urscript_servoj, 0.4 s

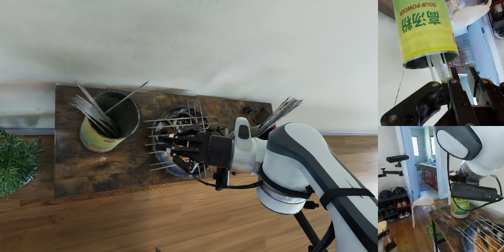R joints -25 5 -1 -129 62 107 -117, 523 -21 270, 27 80 -53, -87 44 22, 19. Camera 447 197 769, 20 -51 -84, -12 -86 49
servoj([-0.4283, 0.0809, -0.0100, -2.2552, 1.0898, 1.8657, -2.0506])
rq_move(201)

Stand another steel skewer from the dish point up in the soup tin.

servoj([-0.4333, 0.0165, -0.0436, -2.3176, 0.7231, 2.1277, -1.5075])
